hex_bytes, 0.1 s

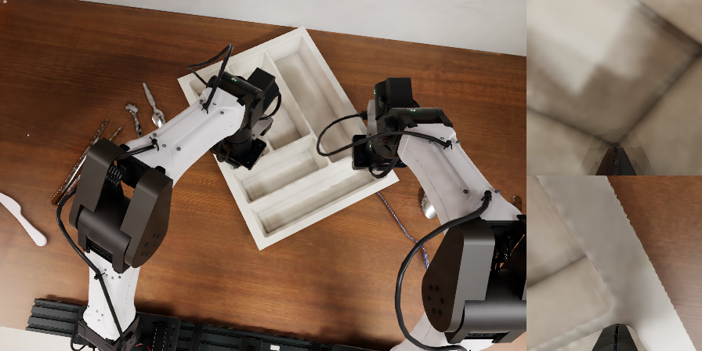R 235 708 232, 6 99 11, 100 -5 -3, 0. L -54 714 229, -6 99 -11, 86 0 -52, 0. Camera 747, 0 96 27, 100 0 0

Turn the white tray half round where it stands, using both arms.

82280480580B7FB800FFF804818802802802810FFF
